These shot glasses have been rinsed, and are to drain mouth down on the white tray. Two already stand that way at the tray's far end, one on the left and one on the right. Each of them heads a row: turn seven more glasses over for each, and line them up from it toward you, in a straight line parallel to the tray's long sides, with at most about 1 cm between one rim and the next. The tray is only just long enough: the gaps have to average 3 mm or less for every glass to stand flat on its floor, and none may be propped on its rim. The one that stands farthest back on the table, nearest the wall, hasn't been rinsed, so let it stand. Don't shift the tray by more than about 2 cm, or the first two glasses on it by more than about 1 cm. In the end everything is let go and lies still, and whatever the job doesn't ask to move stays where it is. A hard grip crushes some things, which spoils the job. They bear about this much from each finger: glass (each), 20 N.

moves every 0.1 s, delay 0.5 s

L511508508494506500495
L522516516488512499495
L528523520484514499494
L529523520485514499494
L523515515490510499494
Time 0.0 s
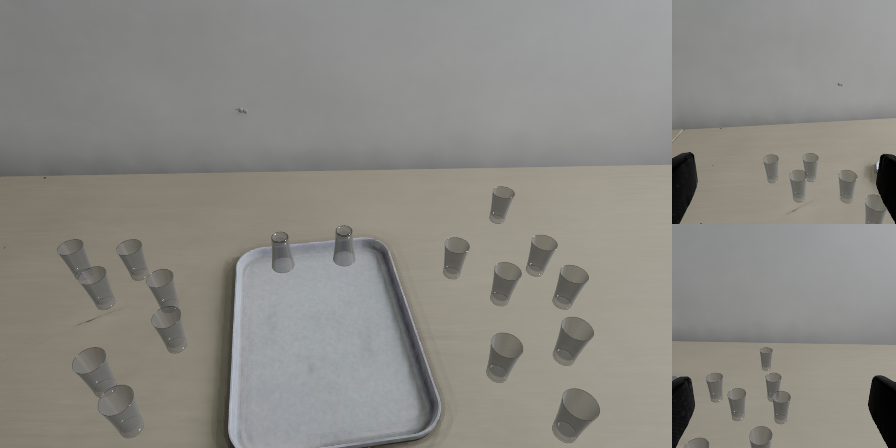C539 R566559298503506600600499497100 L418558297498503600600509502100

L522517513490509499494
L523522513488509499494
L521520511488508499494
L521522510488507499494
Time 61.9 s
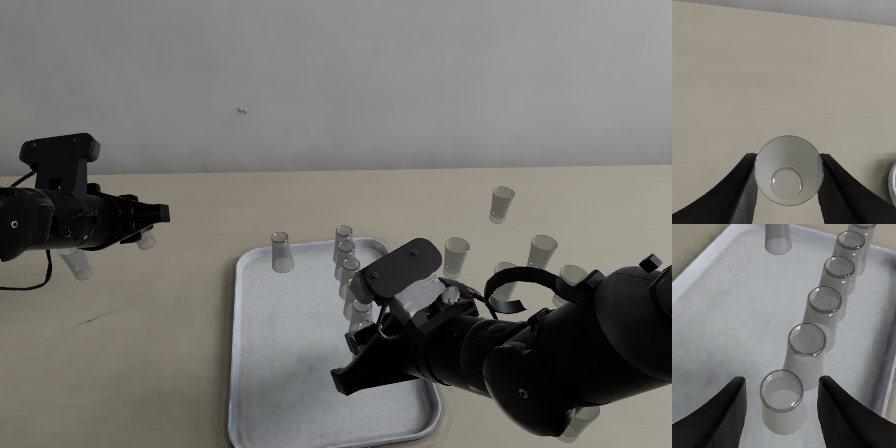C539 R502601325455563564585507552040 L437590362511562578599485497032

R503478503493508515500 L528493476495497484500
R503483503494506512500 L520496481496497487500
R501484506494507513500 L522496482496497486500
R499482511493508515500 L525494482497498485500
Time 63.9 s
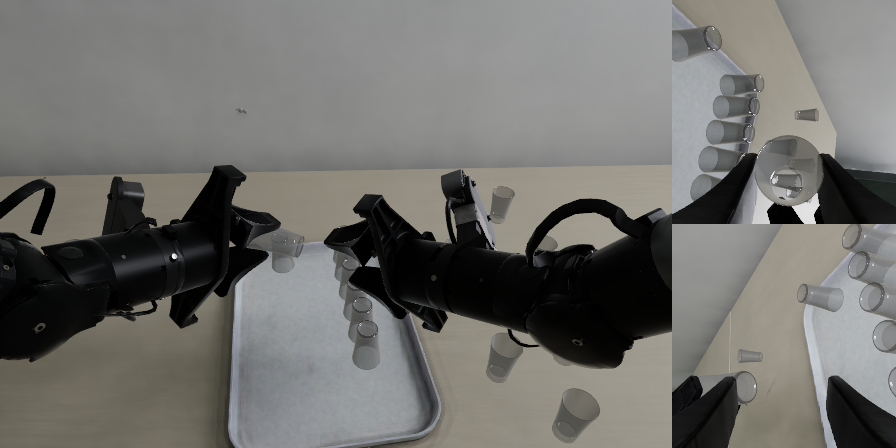C539 R496577337431537562538592488050 L485576337556538573536409520032

R492496502494506514495 L507505497496498487500
R493497501493506514495 L507505497497498487500
R494497501494505512494 L506505497497498489500
R497498501497503508494 L503504497498498493500
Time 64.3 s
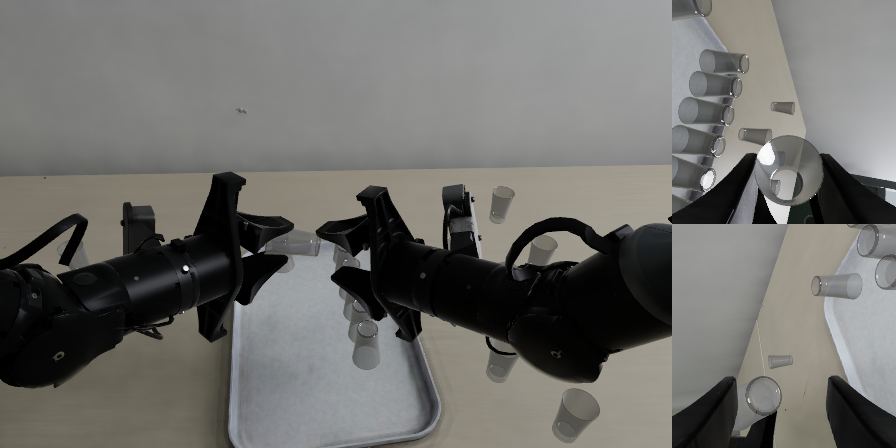C539 R494575338430530564521595478050 L488576336560531574520405523032

R498499500499502504494 L500503497498499497500
R499499500500501502494 L499504498
R499500500500501501495 L498504498
L498504498
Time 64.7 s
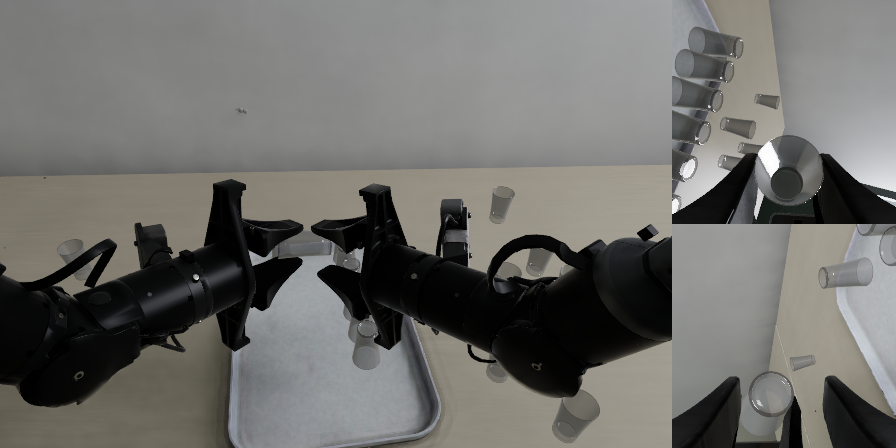C539 R493574339430525567506595471045 L491577336562524575506404526032

L498504498
L499503498
L499502499
hold
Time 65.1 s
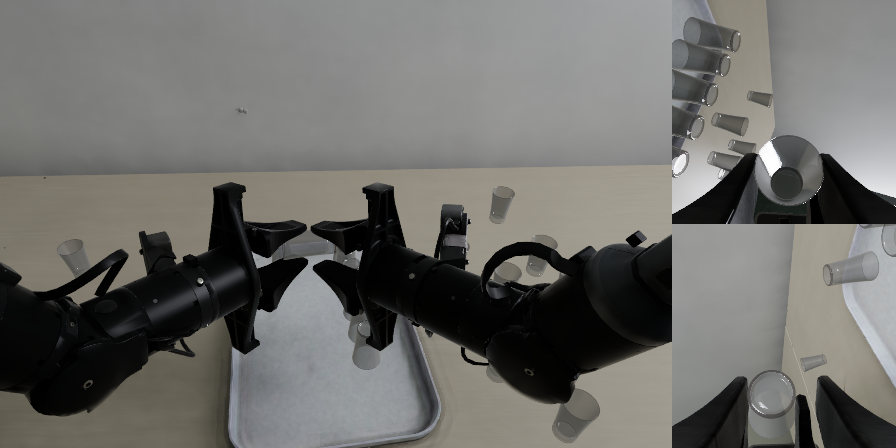C539 R493574340430523568502595470037 L492577336562523575503404527032

hold
hold
R500499500500500499495
R500498500500500499495
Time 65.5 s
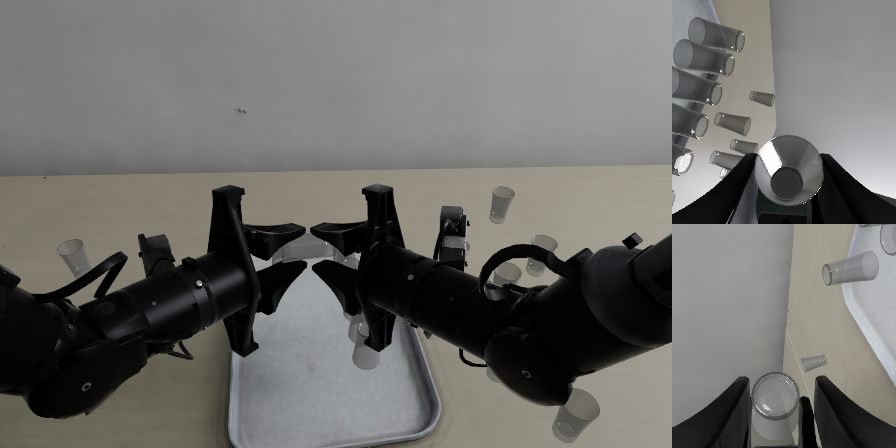C539 R493574340430523568501595469036 L491577336562523575503404528032

R500499500500500499494
R500499500500500499494
R500498501500500499494
R500498501500500500494
R500499501500500500495
hold
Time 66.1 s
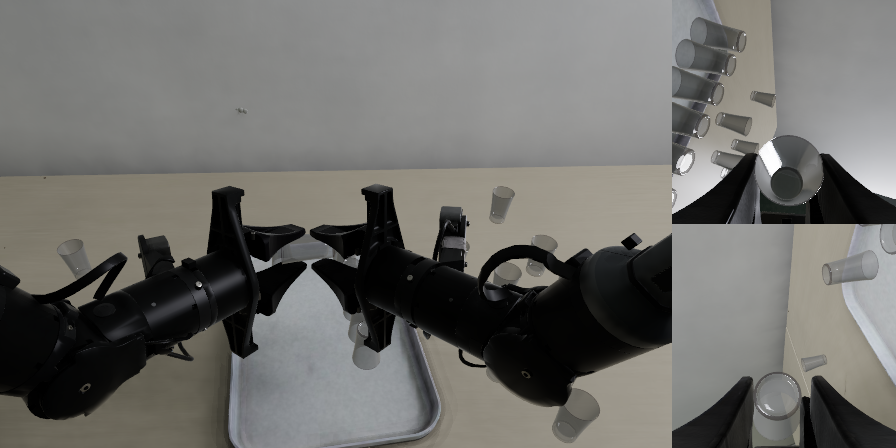C539 R493574340430523568501595469030 L491578335562524575503404528032

R506498499502499496500 L485497503502499505514
R513496498504498492507 L471495505504497510514
R515497498504498492500 L469496505504497511508
R516498494505498491500 L466499505503497513500
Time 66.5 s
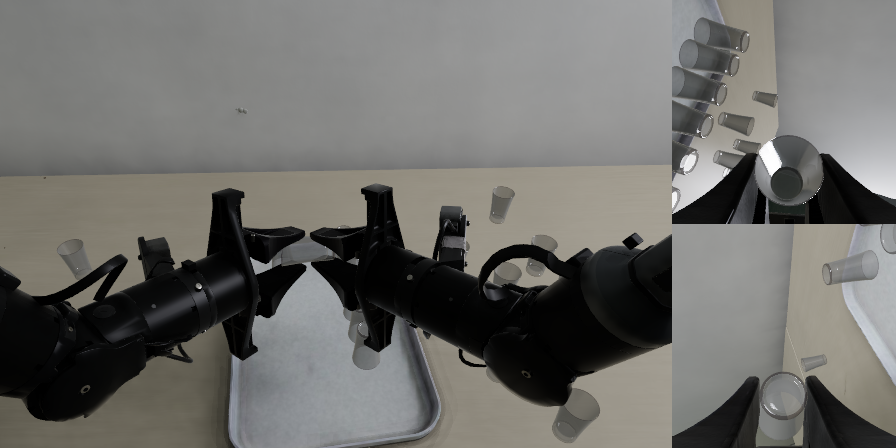C539 R493574340430523568502595469025 L491578335562524575503404529032

R517498489506497490500 L463502507502497515500
R518498487507497489500 L459503508502496516500
R516500485508495488500 L458504509502495517500
R513502483508494487500 L457505510502495518500
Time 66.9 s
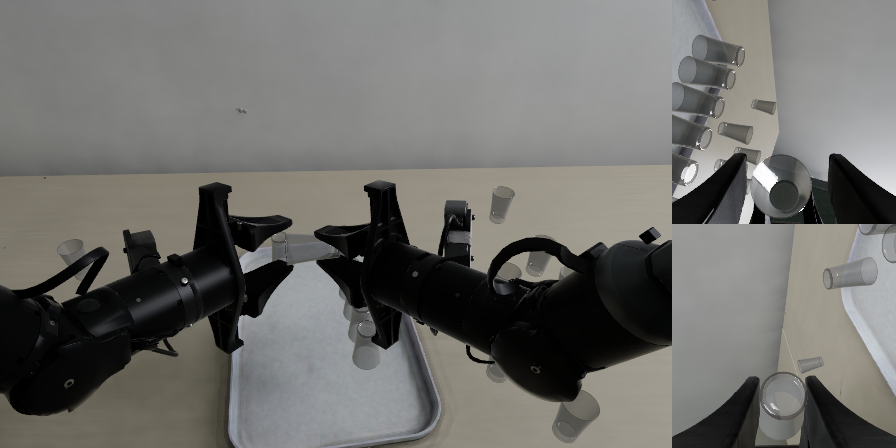C539 R495573339431525568507596472025 L485576337558525577508404525045

R511504482508494487500 L459505510501495518500
R509506481508493486500 L459506510501496519500
R508508481508492485500 L458506511500496520500
R506508483507493486500 L464505511501497518500
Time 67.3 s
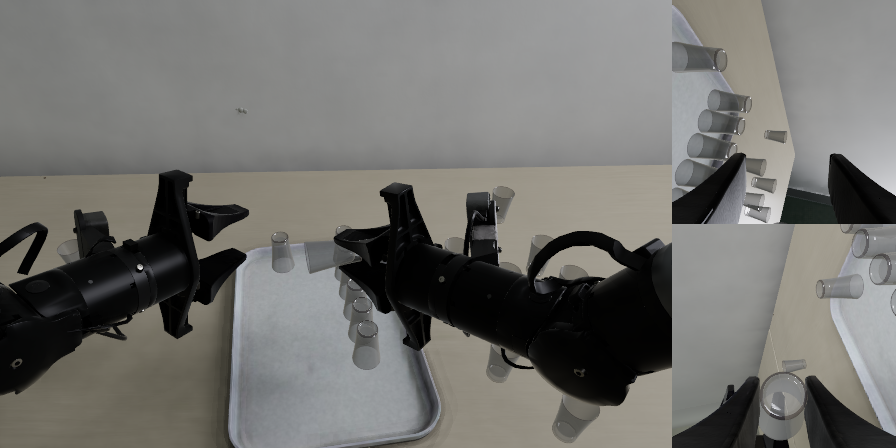C539 R500573335432529568520596478025 L472576341551530581520405523045

R505511484508493485500 L464504513500497520500
R504513483509492483500 L462505514500497522500
R502511487507493487500 L471504511500498518500
R501512488508493486500 L470505511499499519500
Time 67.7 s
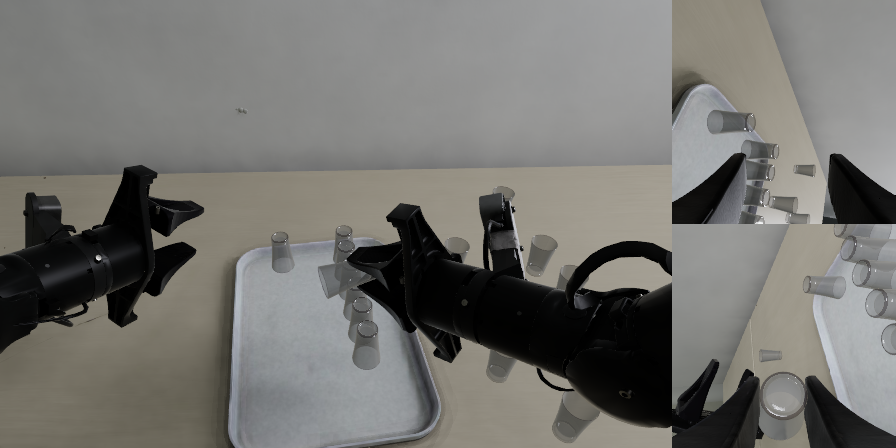C539 R502575328432535565536593488025 L458579345539538584537410523045

R500515488509492483500 L467507513498499522500
R500518489510491480500 L461509515496500525500
R501519491511492479500 L460512514495500527500
R502518494511492480500 L459513513494501526500
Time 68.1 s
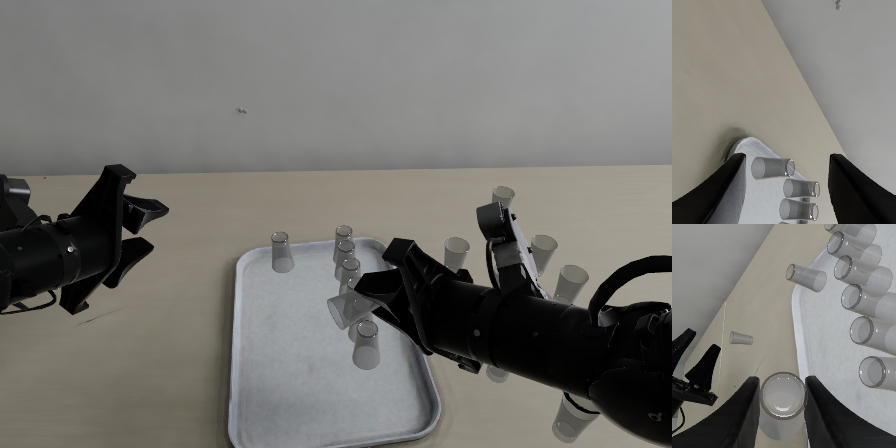C539 R503579323434541562552585499025 L447581349528544585554419524045

R502519496511493479500 L460513513494502526500
R502521498510493479500 L461512512493502524500
R502521500510493478500 L464511511493503524500
R501518501511492479500 L468512509493504522500
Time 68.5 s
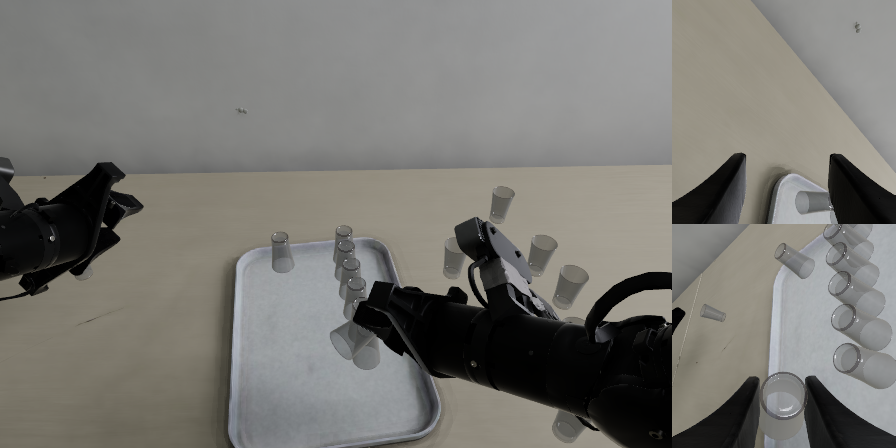C539 R502585319437548560568572514025 L435583354516550585572435525045

R499515503512492479500 L471513508493505521500
R499513505512492480500 L475514507493505519500
R499511505511493481500 L479513506494505517500
R499507504508495487500 L485510504495504512500
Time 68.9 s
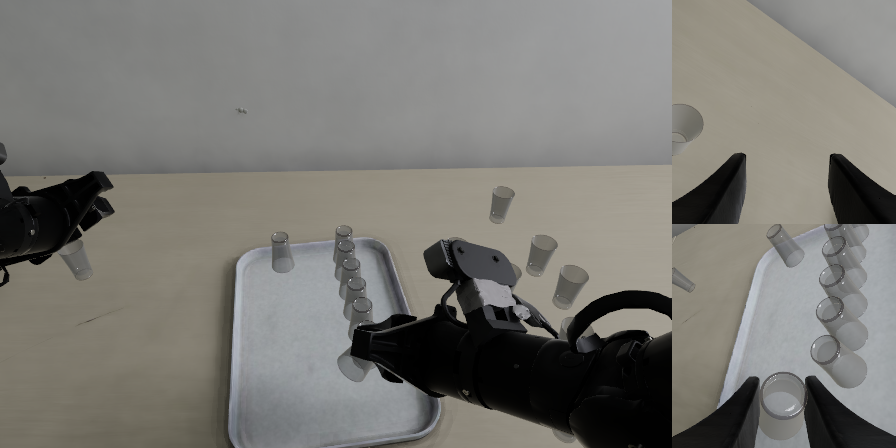C539 R502592316444556561581551528025 L423587358504557582588459524045

R499506504507495488500 L488510503496504510500
R499506504506495489500 L490510502496504508500
R499506504506495489500 L491510502496504508500
R499505504504497492500 L493508501497503506500
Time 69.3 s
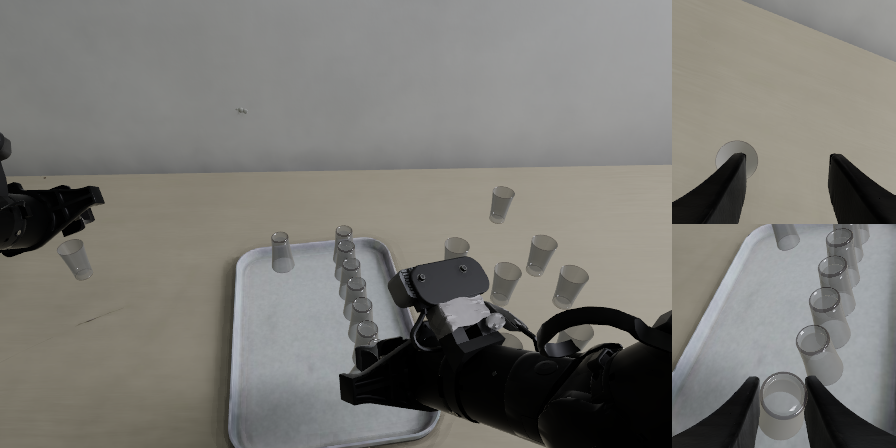C539 R502598316451561562587526542025 L414590361496562579596481520045

R499504504504497492500 L495508501497503507500
R499505504505496491500 L496509500497504507500
R499505504505496490500 L496510501497504507500
R499504504504497493500 L497507501498503505500
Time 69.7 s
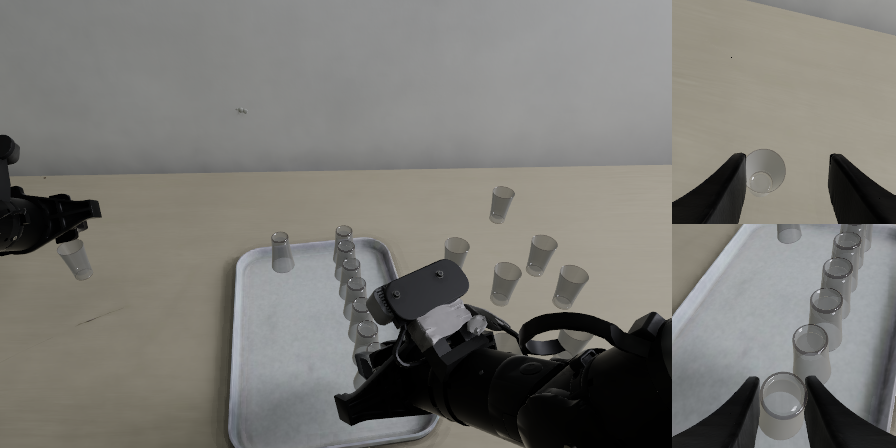C539 R503601316455563564586511549025 L411593362494563577598491515045

R499503503503499496500 L497504501499501503500
R499502503 L497501502
R498500503 L498500502
R499499504 L498499502
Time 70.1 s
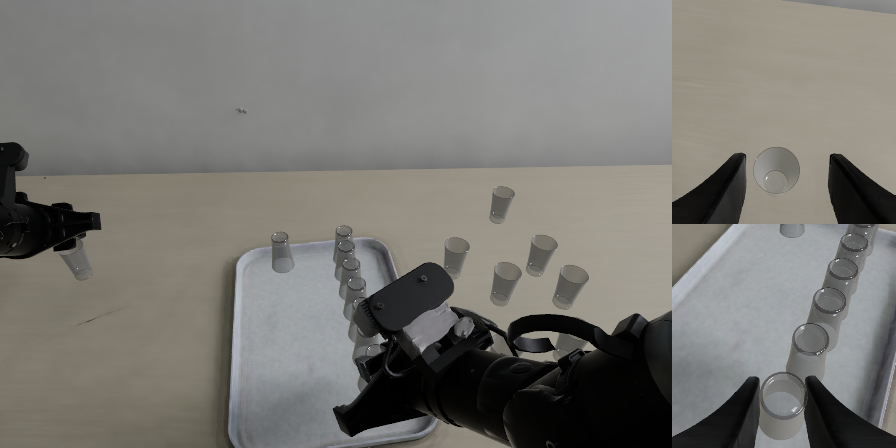C539 R503603316459565564584500554025 L410596362493565576600499509045

R498499504 L499499502
R498499503
R499499502
R499499502
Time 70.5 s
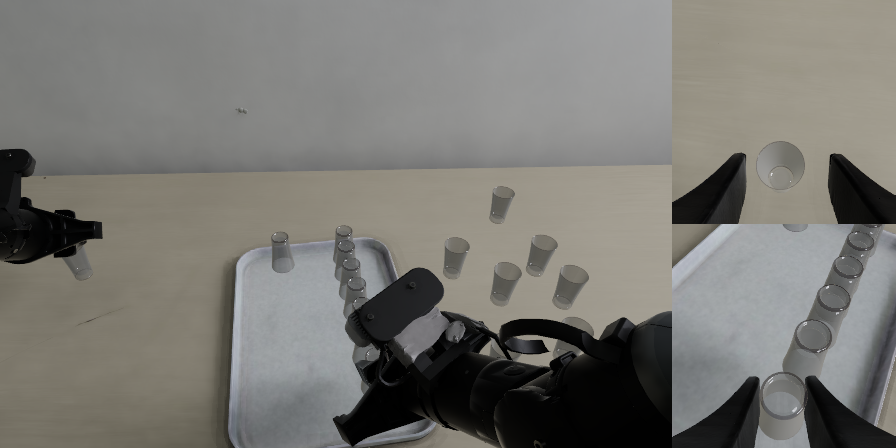C539 R504604316460565564583495555025 L409597361493566575600502508045

hold
hold
hold
hold
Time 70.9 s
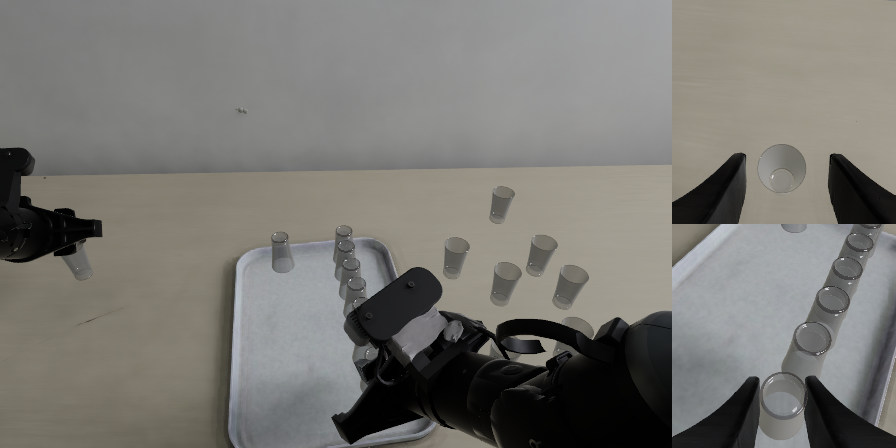C539 R503604317461565565583495555025 L409597362492565575600502508045

R500503501499500501500 L499510504
R500506503 L497520507
R499507503499500502500 L497523508500500500495
R500505503 L497521508500500500495
R500502502 L498514507501500500494
L498509506501500500495
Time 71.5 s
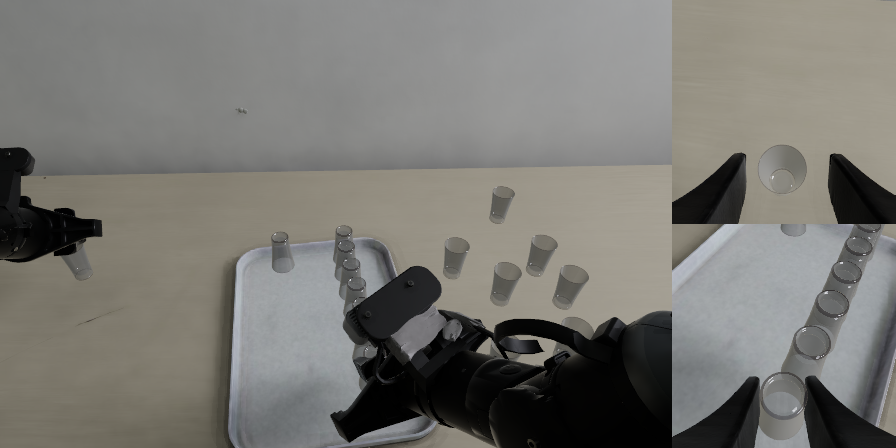C539 R503604317461565565583495555025 L409598362492565575600502509045

L498504504501500500494
L499501502501500500494
L499499501501501501494
L500498501501501501495
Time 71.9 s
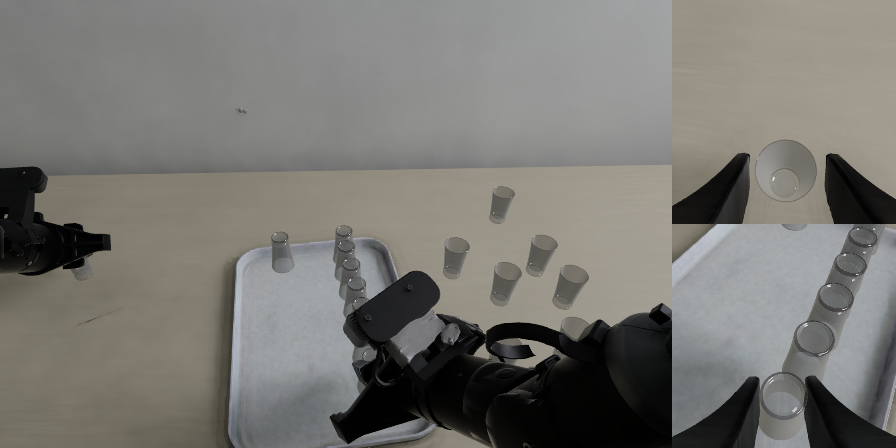C539 R503606317460564565584497555025 L408606364492566574600502509040

L500499501501501500495
hold
R501500500500500500517 L505485498501499497507
R500500500500500500517 L510471495502498495500
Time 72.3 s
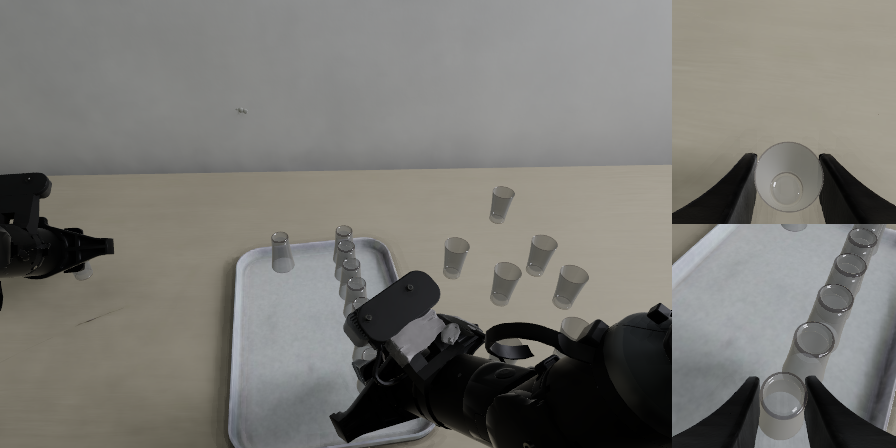C539 R503606318459564565584497555025 L408607365492566575600502509033

R500500500500500500509 L512466493502497493500
R502494498498500504500 L521468488500498492500
R503488495495501507500 L530473484498499490500
R504484493494501509500 L533478482497500490500
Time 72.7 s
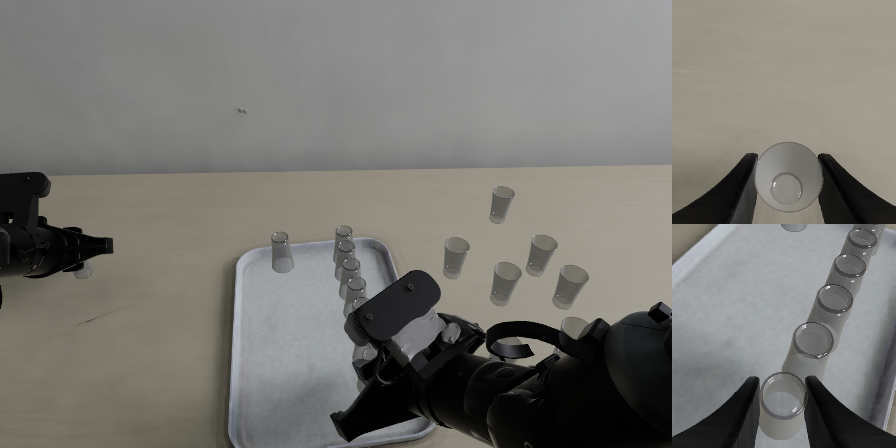C539 R503606318459564565584497555032 L408606365492565575600501509032

R506481491493502509500 L536481480497500489500
R507479491493503510500 L538483479497500488500
R508479491494504510500 L537485479497499488500
R507479495494505511510 L538487479497499487500
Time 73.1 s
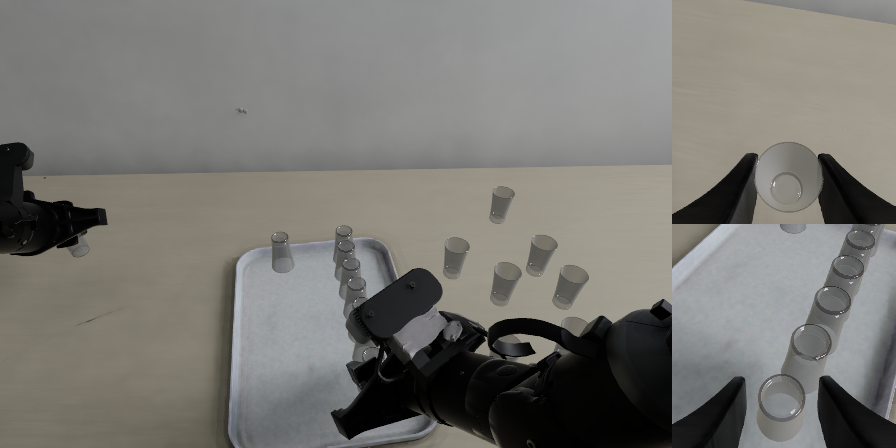C539 R503604318457563565584501554040 L412594364495563578599492513032

R507479498494506512510 L539489478497499487500
R507480500494506512505 L537491479497499487500
R506482504493507512500 L538492479497499487500
R505484507492507512500 L539493478497499486500
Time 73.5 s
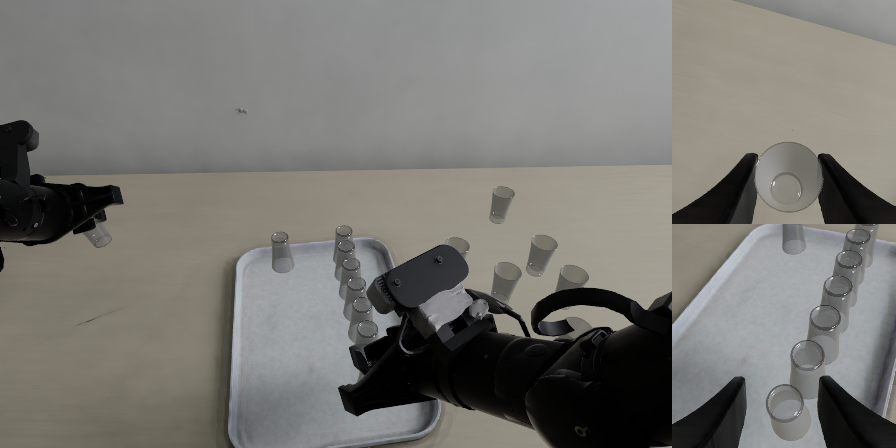C539 R503595317451561563585515551040 L424587360502564577597479514032

R503486509493507511500 L536494479497500487500
R500485513494508513500 L536495479497499485500
R498485516493508514500 L538495479496499483500
R497487514494507512500 L531496482497499485500
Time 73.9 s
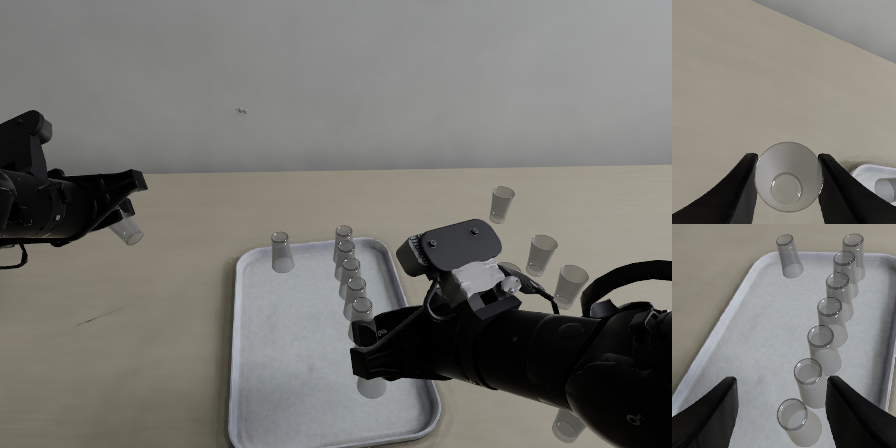C539 R505587318447557563585531543050 L437582354510563577593466516032

R494489516493507514500 L533496483498499483500
R492492518492507516500 L537495482499500482500
R494494514494505512500 L528495486500500487500
R492495513493505514500 L528495487500500486500
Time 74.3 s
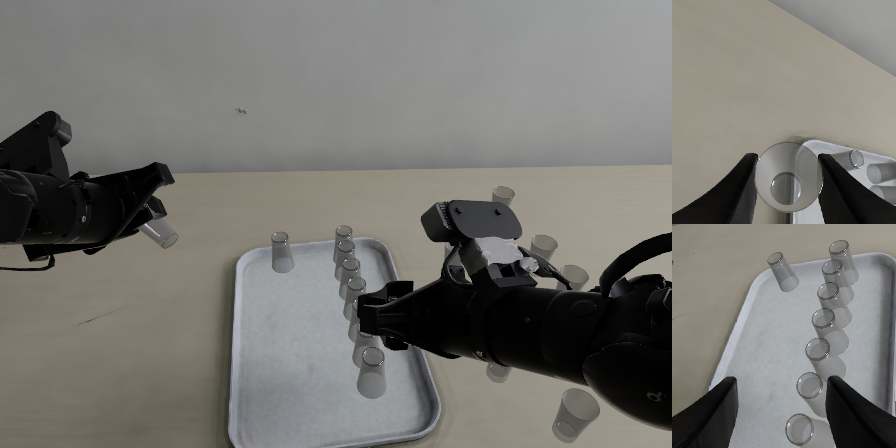C539 R505582323445554564583546532050 L449580349520563576586452518032

R490495514492505516500 L530496486499500483500
R487495516490506520500 L534496485499500479500
R486495515489506521500 L534497485499499478500
R486495512489506521500 L533499486499500479500
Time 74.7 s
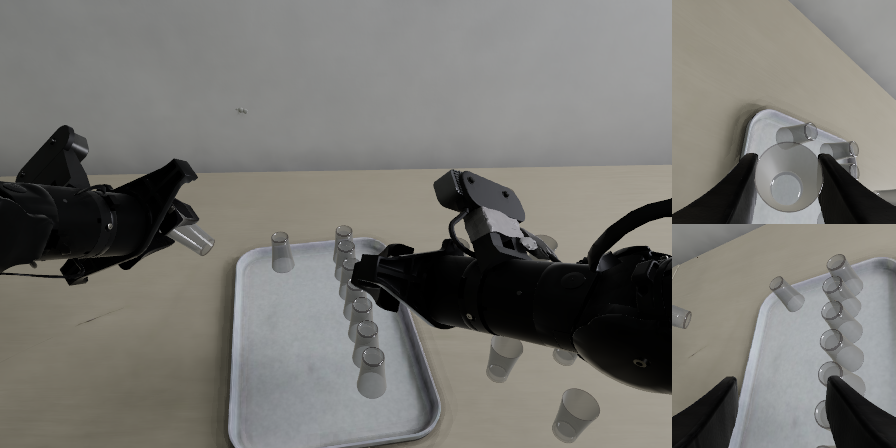C539 R504579328442551564576562520050 L460579344529560575576438520032

R486495510489506522500 L531502488498500479500
R486496508489506522500 L528504489497499478500
R486496507488506522500 L526504490497499478500
R486496505488507522500 L524504491497499478500
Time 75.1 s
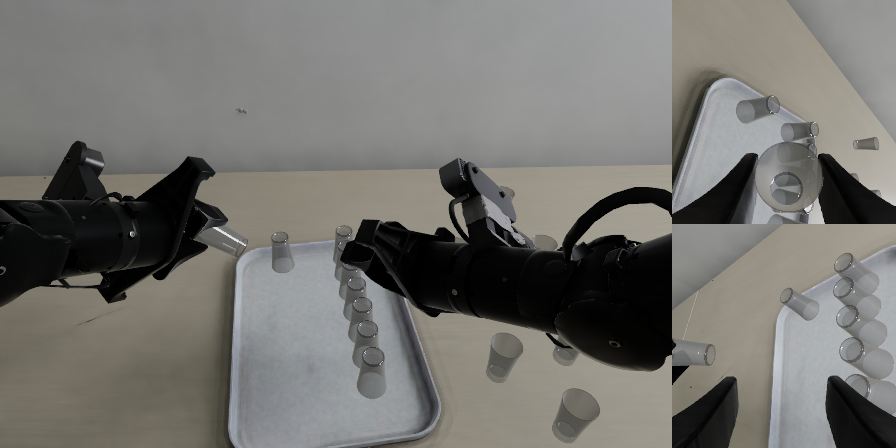C539 R501577334437545563563577508050 L470577341540553575561424521032

R487496503489507520500 L521504492497499480500
R491496502493505515500 L515504493498499485500
R493496502494505513500 L512504495498499487500
R493497502494505512500 L511504495498499488500
